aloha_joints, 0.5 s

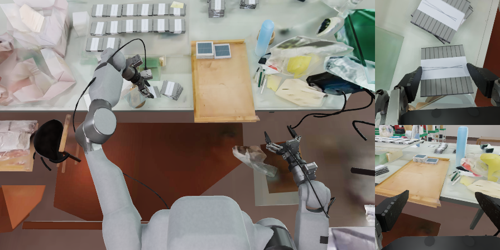R joints -100 61 72 133 39 -31 -25, 425 -331 166, 93 25 -29, 26 -96 2, 100. L joints -37 -69 113 -32 -75 13 74, 668 232 37, 0 -35 -94, -94 -33 12, 70. Camera 64 29 1182, 35 1 -94, 1 -100 -1
[-0.641, -1.206, 1.965, -0.559, -1.316, 0.219, 1.287, 0.70, -1.741, 1.073, 1.253, 2.317, 0.689, -0.549, -0.433, 1.00]

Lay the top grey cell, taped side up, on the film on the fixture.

[-0.662, -1.193, 1.968, -0.578, -1.314, 0.220, 1.295, 0.67, -1.741, 1.073, 1.253, 2.317, 0.689, -0.549, -0.433, 1.00]
